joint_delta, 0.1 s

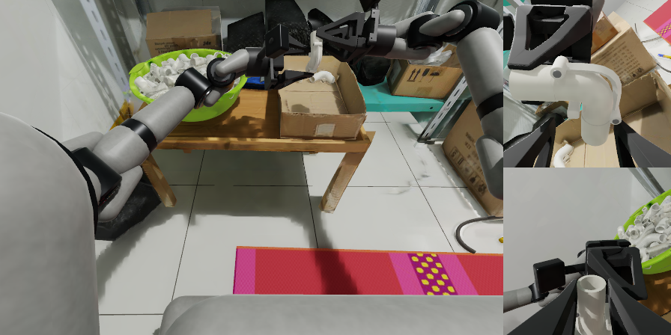R joints -42 26 -2 -82 57 67 -67, 602 -77 226, 8 100 4, 71 -2 -70, 25. L joints -41 24 -32 -81 14 -31 -49, 603 -60 172, 14 -99 -7, -70 -5 -71, 49. Torso joints 0. Base. Camera 66 59 399, 70 0 -72, 0 -100 0

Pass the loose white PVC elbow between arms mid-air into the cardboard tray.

R469527469516456492455489 L501531508484523494489507 B500500500
